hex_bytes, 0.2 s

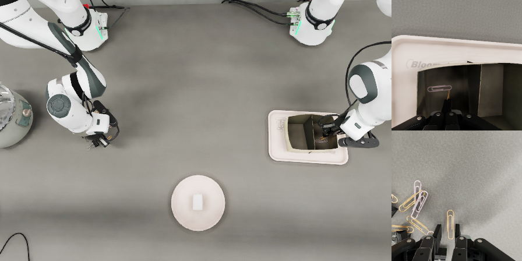R -430 1020 330, 0 100 2, 70 2 -71, 24. L 456 963 322, -19 98 1, -98 -19 -1, 2. Camera 1035, -4 94 34, 100 4 0

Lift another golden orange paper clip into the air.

801803810800800800BE28007FA8247FC7FC7F9FFF
